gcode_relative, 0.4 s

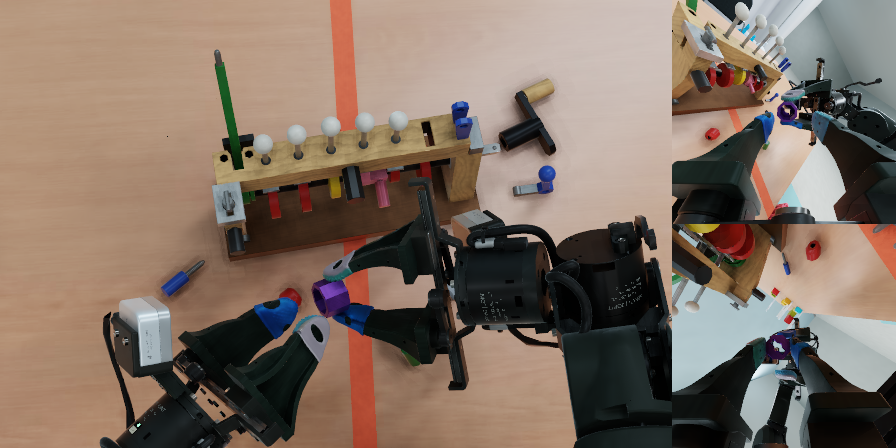R 230 9 129, 10 92 -37, -78 -16 -60, 26. L 207 42 142, 66 -75 -4, -46 -46 76, 43. Camera 40 25 918, 30 -2 -95, -6 -100 0

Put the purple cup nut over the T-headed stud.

T1 G91 G1 X1.9 Y0.2 Z1.6 A4.4 B3.8 C-1.6 S0.0
T2 G91 G1 X0.0 Y0.0 Z0.0 A-0.6 B0.0 C-0.2 S42.4
